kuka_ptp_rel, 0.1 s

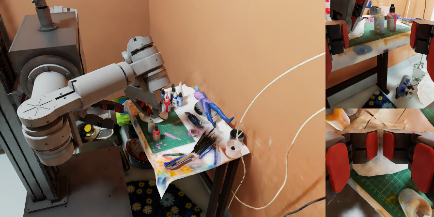R joints 1 115 144 65 -93 40 52, 370 119 27, 27 31 -91, 73 -68 -1, 13. L joints 98 59 28 -82 107 94 -122, 185 111 61, 85 -52 -9, -53 -85 -4, 106. Camera 139 -895 884, 22 75 -62, 96 -27 0

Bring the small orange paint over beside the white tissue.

R: GRIP(12.3)
